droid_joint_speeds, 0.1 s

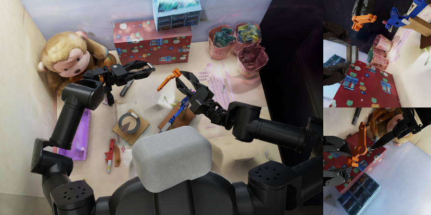R joints -45 -64 78 -124 -25 12 -28, 512 -96 278, 85 50 -16, 48 -63 61, 25. L joints -40 33 -33 -83 -130 -35 39, 578 29 261, 34 -90 -29, 83 43 -35, 41. Camera 6 15 1266, 35 -2 -93, -10 -99 -2

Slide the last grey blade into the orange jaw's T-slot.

[0.00, 0.00, 0.00, 0.00, 0.00, 0.00, 0.00, 1.00, -0.58, -0.13, -0.32, -0.03, -0.28, -0.59, -0.20, 1.00]
